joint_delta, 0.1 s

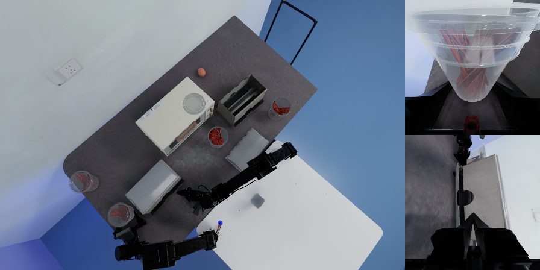R joints 75 138 90 29 40 -65, 266 261 86, 80 54 -28, 36 -5 93, 0. L joints 51 127 58 21 65 43, 379 534 18, 88 -33 -35, -34 -94 1, 86. Camera 154 203 1314, 18 -19 -96, -72 -69 0

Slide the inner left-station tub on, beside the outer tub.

L475524531538473448490
